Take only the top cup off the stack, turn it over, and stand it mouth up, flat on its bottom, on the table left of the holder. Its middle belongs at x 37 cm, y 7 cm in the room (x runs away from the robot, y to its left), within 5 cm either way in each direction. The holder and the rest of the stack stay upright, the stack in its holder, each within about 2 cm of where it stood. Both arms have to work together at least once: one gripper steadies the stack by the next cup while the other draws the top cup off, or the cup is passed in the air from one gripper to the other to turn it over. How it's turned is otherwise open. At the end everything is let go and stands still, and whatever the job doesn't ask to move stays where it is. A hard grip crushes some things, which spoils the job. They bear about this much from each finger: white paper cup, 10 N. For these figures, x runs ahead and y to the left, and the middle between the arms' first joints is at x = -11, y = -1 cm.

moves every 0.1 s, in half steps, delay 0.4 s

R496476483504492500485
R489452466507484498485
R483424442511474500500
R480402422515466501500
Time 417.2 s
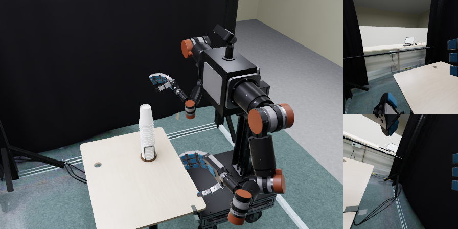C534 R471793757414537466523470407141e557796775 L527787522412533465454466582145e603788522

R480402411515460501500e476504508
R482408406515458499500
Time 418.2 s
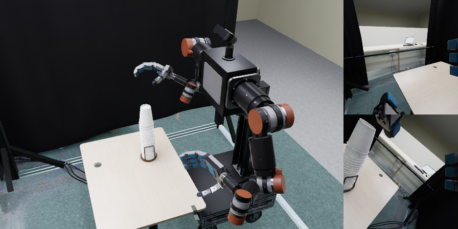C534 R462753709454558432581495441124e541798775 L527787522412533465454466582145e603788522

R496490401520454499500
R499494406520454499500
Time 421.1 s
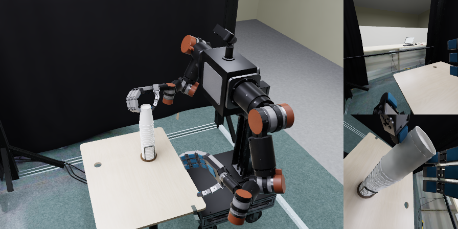C534 R462772658511582444598500520053e516794774 L527787522412533465454466582145e603788523

R501406498 L439456588508512520500e483506522
R503396497495498496500 L443456596508512518500
R501396496495498492500 L443452596510512519500
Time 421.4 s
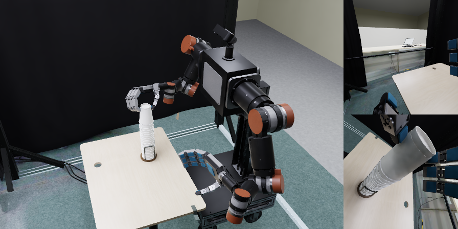C534 R462769658511582444598500519053e515793772 L524785526411531467457463582145e602789524

R495422490483496470500 L445448597509512521500
R491448484471492451500 L448446600508512518500
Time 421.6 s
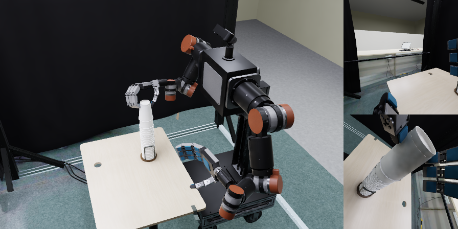C534 R461762658511582444598500519053e512792770 L519781533408526471462458583145e600789526

R485468484472492445500e481484478 L452446601508512518500
R485476484472492445500e481486487 L456444601510512519500
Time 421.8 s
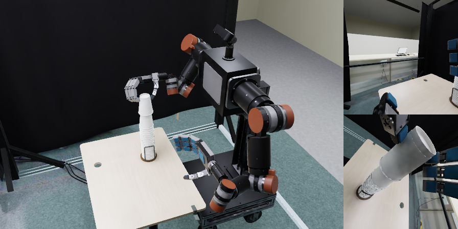C534 R461749658514581443598496519053e505788765 L511775547404519477471452583145e594790532

R482482485473494447500 L460444602510512519500
R481484482472494445500 L462444603508512518500
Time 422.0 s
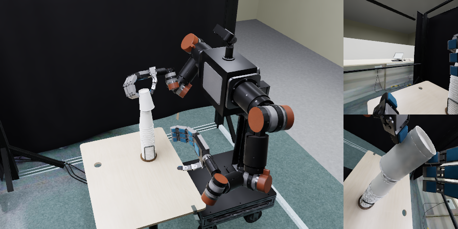C534 R461743656531570435595480524053e501786761 L505769558402513482478447582145e589790538

R481486478470492444500 L464442604509512516500
R478488479472492445500e484490496 L466440603509512516500
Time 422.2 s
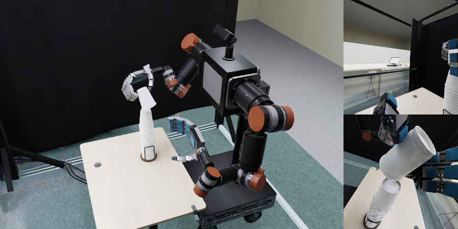C534 R459741655544557431590466528053e500785759 L501764566401508486484444581145e585790543

R476490478472492445500e477486504 L470440604508512518500
R473494475473494447500 L472440603508512518500
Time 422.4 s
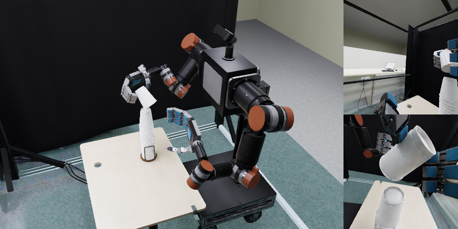C534 R457739653556539427580451535053e500784756 L497758577400501490492440580145e580789549

R471494470473494445500 L474440604509510516500
R470494465472492445500e486486486 L477438607507510515500
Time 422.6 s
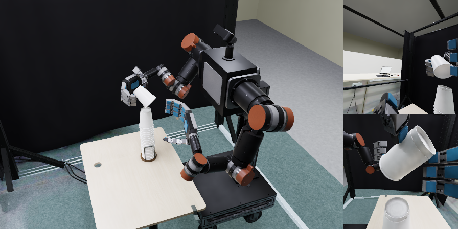C534 R455738650565516425566439544053e501784754 L492752588400495494499438578145e576787556

R474494473477494457500e476484502 L486454578505508510500e481480512
R478502479487496472500 L492470550504506506500e491490490
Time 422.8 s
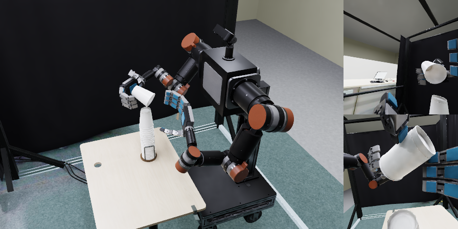C534 R452737648568493427550432553053e499782754 L489745600401488498507435576145e572785562

R489500489494498487500 L497490525
L500498504
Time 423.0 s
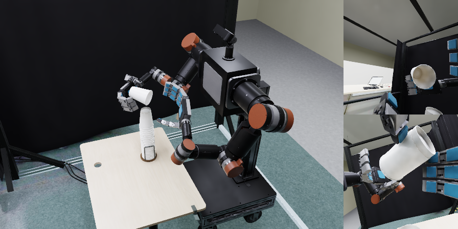C534 R448736643564463433528429565053e498781751 L485737614402480502515434573145e568781568

hold
hold
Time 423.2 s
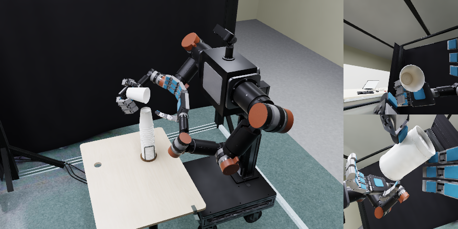C534 R446736641561455435521430568053e497780751 L485734619403478504518433572145e567780569

hold
L479500505499502497500
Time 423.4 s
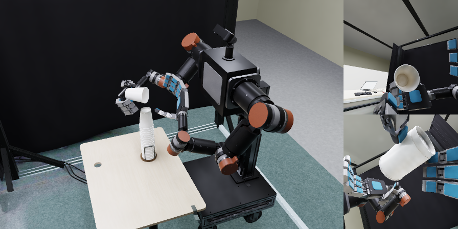C534 R445736641560452436518430569053e497779750 L484733621403477504519433571145e566779569

L460502509
L446502514500504496500
L435506521498504493500e457450478
L438504522499502497494e461452479
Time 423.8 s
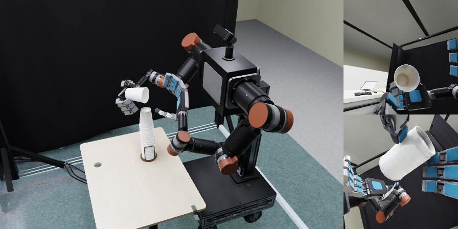C534 R445736641560452436518430569053e497779750 L482733621403478505519433572145e565778569

L441508521498500499494
L454500519499500497477
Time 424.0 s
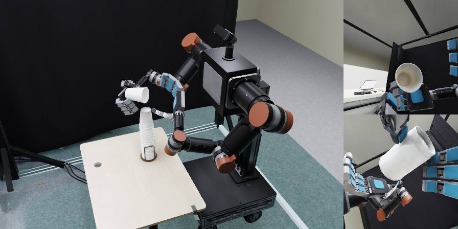C534 R445736641560452436518430569053e497779750 L478734622402479506519433571145e562775568

L465492519501502498475
L476492512500500500482
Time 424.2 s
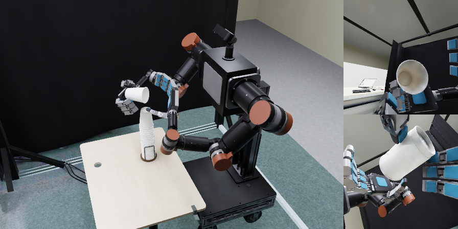C534 R445736641560452436518430569053e497779750 L471734624402481507518433571141e557770567

L486492508500500500479
L492494505500500500491e494486487
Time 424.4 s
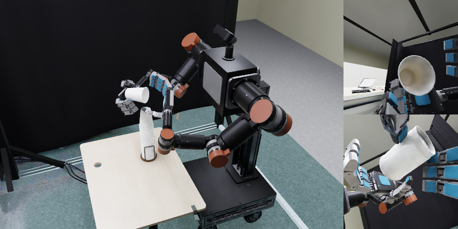C534 R445736641560452436518430569053e497779750 L464735627402482507518433572108e553763567

L497496503500500500492e498492482
L499500502500500500492
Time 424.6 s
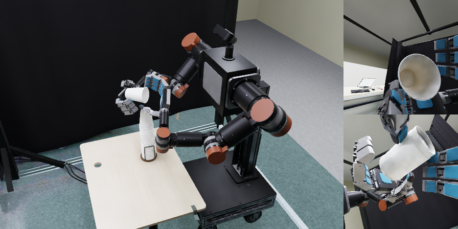C534 R445736641560452436518430569053e497779750 L461734629402481507518433572089e551760568

L500500500500500500494
hold
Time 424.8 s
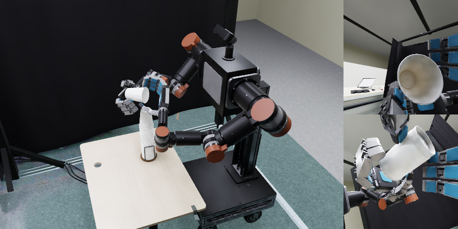C534 R445736641560452436518430569053e497779750 L460733629402481507518433572083e550758567

hold
hold
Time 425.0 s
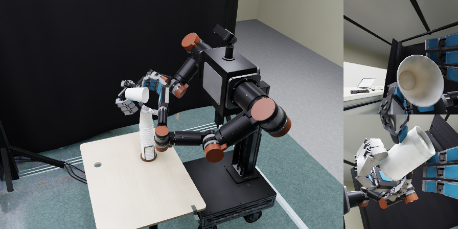C534 R445736641560452436518430569053e497779750 L460733629402481507518433572073e550758566

hold
R498500499498500499527
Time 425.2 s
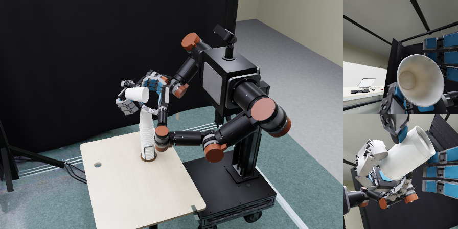C534 R445736641560452436518430569053e497779750 L460733629402481507518433572069e550758566

R498500499498500499527
R498500499500500500533e482492519
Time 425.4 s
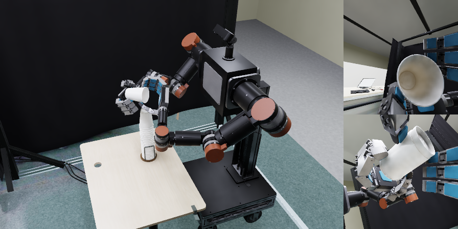C534 R445736641560452436518430569053e497779750 L460733629402481507518433572069e550758566

R497500501500500500524e476490525
R491504507501500503525 L515504488500498496500
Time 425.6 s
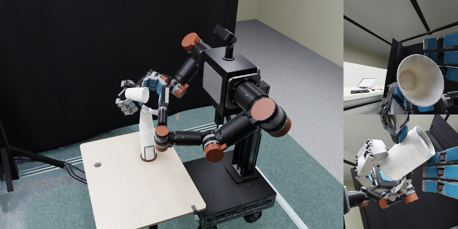C534 R445736641560452436518430569059e497779750 L460733629402481507518433572069e550758566

R483504511500500500517 L530506477502494490500
R471506532500500500507 L540532462506480472500e562588465
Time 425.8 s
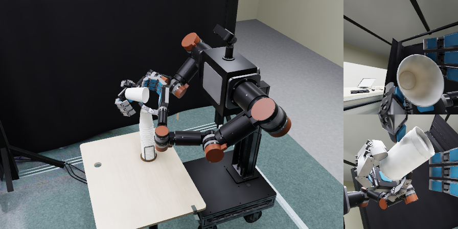C534 R445735641560451436518431570089e495779751 L460733629402481507518433572069e550758566

R461506554e470492557 L543558448509470452500e584600459
R466504568e477496568 L537576452510470450500
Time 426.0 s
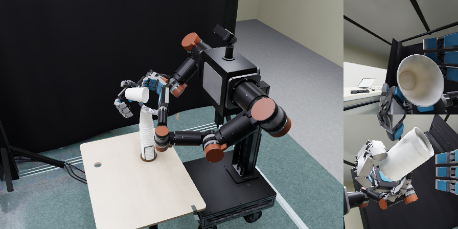C534 R444736641560452436518431570102e494778753 L461733629402482507517432572069e551759565

R479504573 L524572458509466452500
R487502574 L522576463510468450500
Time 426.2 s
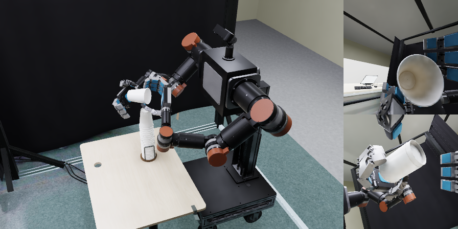C534 R442736643560452436518430569113e492778756 L464735625401490502509430571069e555766563

R491502576 L517580466508468450500
R495502558 L512586468508468450500
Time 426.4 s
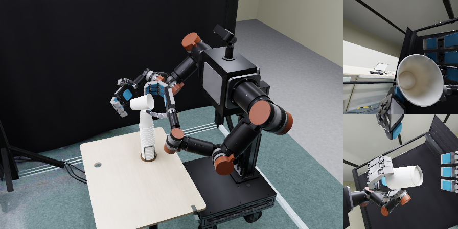C534 R438737650560452436518431570113e489777762 L468742620401510490486428568069e564776559

R499502542 L509590469507468452500
R499500521 L510600472508466450500
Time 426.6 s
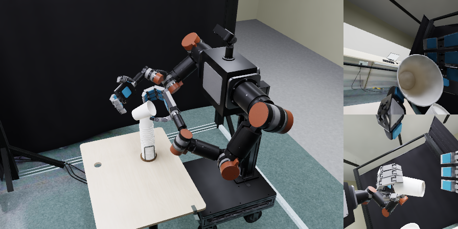C534 R437737658560452436518430570114e489778769 L471750615407531478463431562069e571782558

R498500506 L509606476510466450500
L505614481509470454500
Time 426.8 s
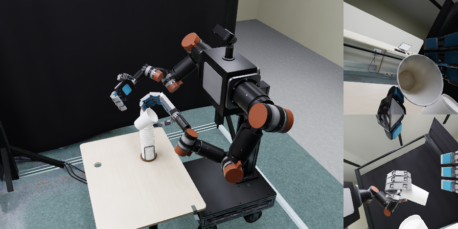C534 R436737665560452436518430569114e489779775 L472760611419550469441439553069e575785556

L504620484506472455500
L507624494506476460500
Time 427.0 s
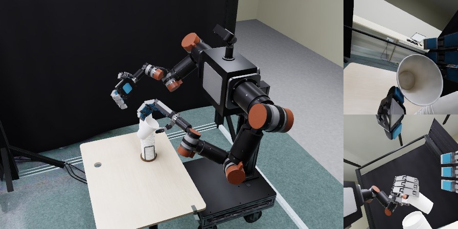C534 R436737669560452436518430569114e489779779 L474771608436567461424451542069e577786555

L506624500506478466500
L507626509505484474500
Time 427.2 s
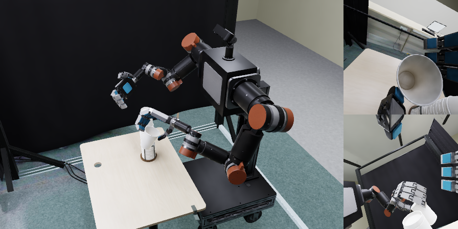C534 R437737669560452436518430569114e489779779 L475787605460581457409470527069e579788559

L507624515504490482500
L508606520504494489500
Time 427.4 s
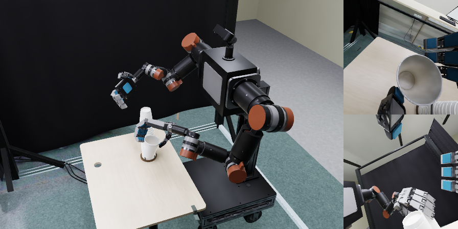C534 R436737669560452436518430569114e489779779 L475797604475586455404481519069e580789563

L507580522
L506560513e503502486
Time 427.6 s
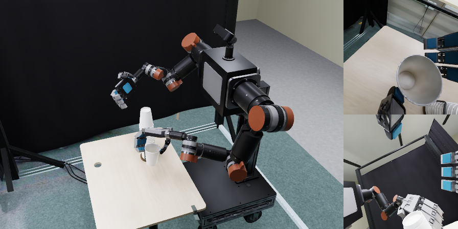C534 R436737669560452436518431570114e489779779 L476815604490589456401494510070e583790568

L505548504e499500480
L500536500
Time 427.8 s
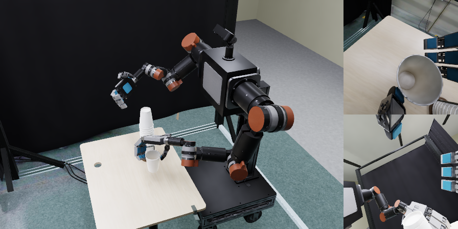C534 R436737669560452436518431570114e489779779 L476824606495590457400498508070e584791570

L502528501
L501518503
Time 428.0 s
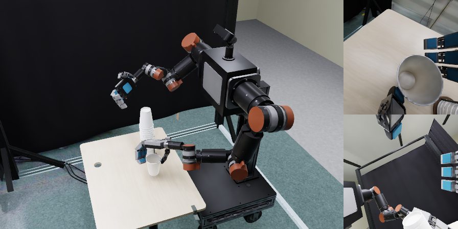C534 R436737669560452436518431570114e489779779 L477833608496591458400499507070e585791570

L501512503
L500506500
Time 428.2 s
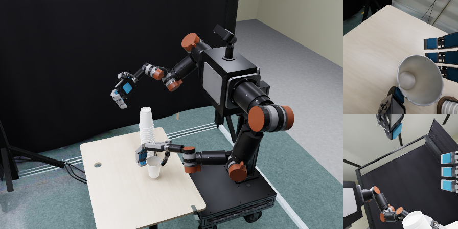C534 R436737669560452436518431570114e489779779 L477837608495590457400499508070e585791568

hold
hold
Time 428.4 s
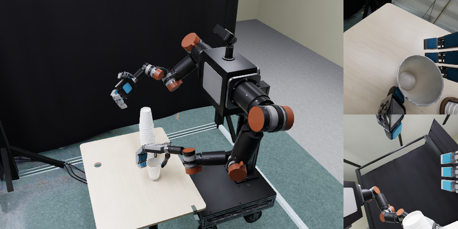C534 R436737669560452436518431570114e489779779 L477840608496590457400499508070e585791569

hold
L499502502
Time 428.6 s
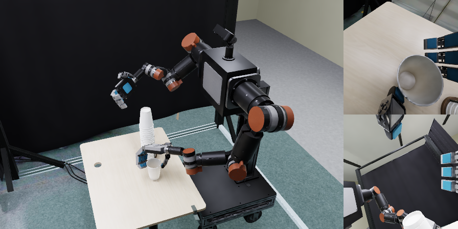C534 R436737669560452436518431570114e489779779 L477840608496590457400499508070e585791569

L500506500
L502504501500498500522
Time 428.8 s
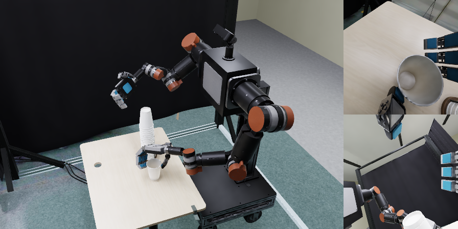C534 R436737669560452436518431570114e489779779 L477840608496590457400499508070e585791569

L502502501500500500522
L507500503500500500526e501500485
L511498504500500500520e504502482
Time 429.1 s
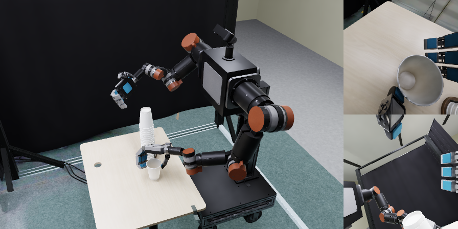C534 R436737669560452436518431570114e489779779 L477841608496590457400499508070e585791570

L507488503498502499513
L506478502498500499507
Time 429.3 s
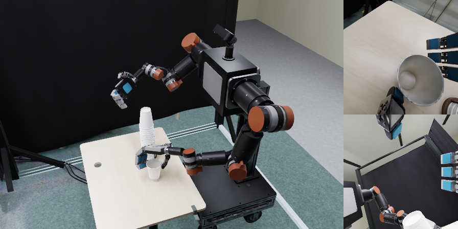C534 R436737669560452436518431570114e489779779 L477841608496590457400499507082e585791570

L502454501
L501436498
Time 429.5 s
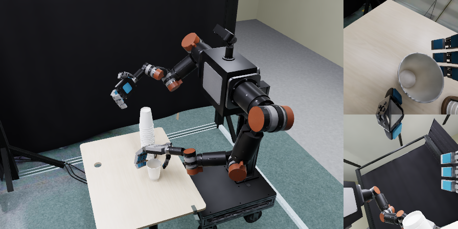C534 R436737669560452436518431570114e489779779 L478841609496591458400499507100e586791568

L506428489
L516424487
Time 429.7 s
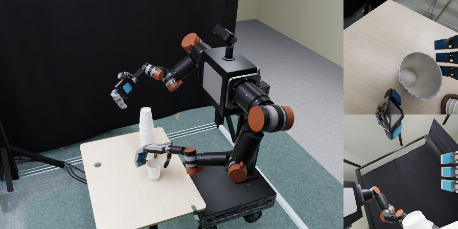C534 R436737669560452436518431570114e489779779 L479838609497590458400500507109e586791566

L527434480
L534444476
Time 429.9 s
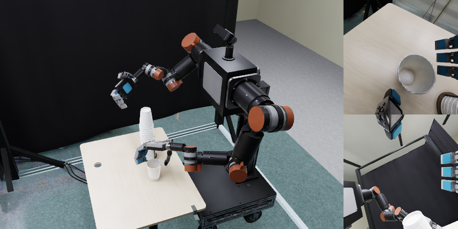C534 R436737669560452436518431570114e489779779 L479831609497590457400500507109e586792566

L531462480
L528476483
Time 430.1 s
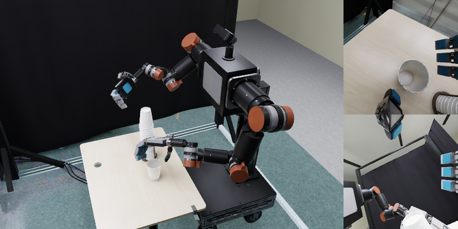C534 R436737669560452436518431570114e489779779 L481825608497590457400500507110e587792566

L514488490
hold
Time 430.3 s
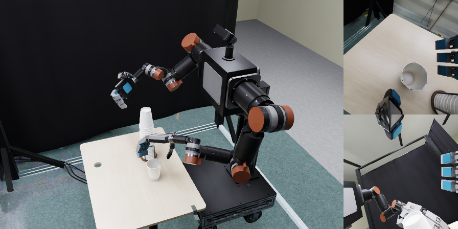C534 R436737669560452436518431570114e489779779 L485817605496590457400500507110e588793566

hold
hold
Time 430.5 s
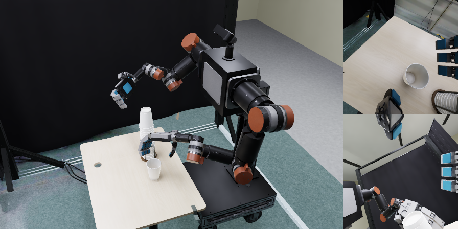C534 R436737669560452436518431570114e489779779 L488814604496590457400499507110e590793565

hold
hold
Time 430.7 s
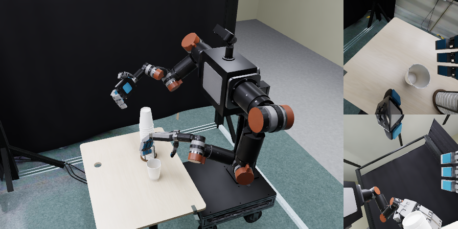C534 R436737669560452436518431570114e489779779 L489814603496590457400499507110e591794564

hold
hold
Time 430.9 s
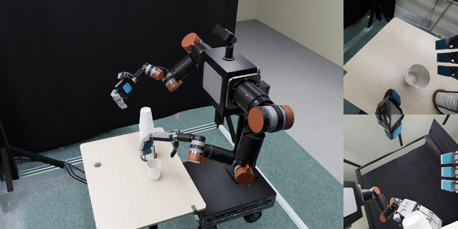C534 R436737669560452436518431570114e489779779 L489814603496590457400499507110e591794564

hold
hold
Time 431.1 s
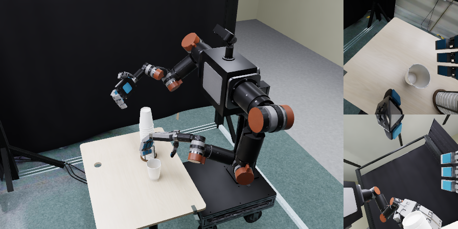C534 R436737669560452436518431570114e489779779 L489814603496590457400499507110e591794564

hold
hold
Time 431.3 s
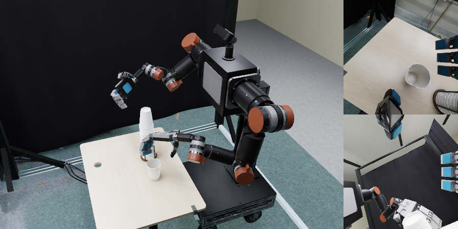C534 R436737669560452436518431570114e489779779 L489814603496590457400499507110e591794564

hold
hold
